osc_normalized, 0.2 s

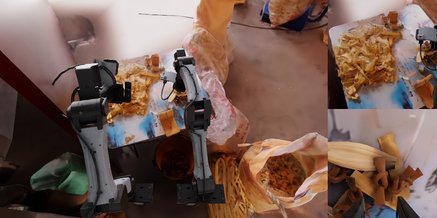R 522 -75 73, 15 4 -99, 96 -26 14, 31. L 307 178 399, 77 -7 -63, -10 -100 -1, 98. Camera -101 0 974, 48 1 -88, 1 -100 0

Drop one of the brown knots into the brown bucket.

[0.000, -0.001, 0.001, 0.000, 0.001, 0.001, 0.35, 0.000, 0.000, 0.000, 0.000, 0.000, 0.000, -1.00]
